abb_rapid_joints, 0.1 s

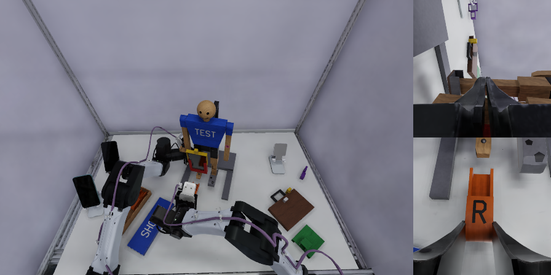R joints 68 124 82 -26 68 67, 304 46 63, 92 -23 -33, -25 -97 -1, 31. L joints -16 141 91 41 59 -77, 489 -6 116, 25 -97 -8, -8 -10 99, 0. Camera -79 -18 836, 69 -1 -72, -2 -100 0
T_ROB_R: MoveAbsJ [67.6,124.3,82.4,-26.3,68.5,66.9], vmax, fine, tool0;
T_ROB_R: g_MoveTo 30.9;
T_ROB_L: MoveAbsJ [-16.4,141.0,90.7,40.9,59.0,-76.7], vmax, fine, tool0;
T_ROB_L: g_MoveTo 0.0;

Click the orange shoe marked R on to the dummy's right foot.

T_ROB_R: MoveAbsJ [66.3,124.6,82.2,-23.6,67.8,63.6], vmax, fine, tool0;
T_ROB_R: g_MoveTo 0.0;
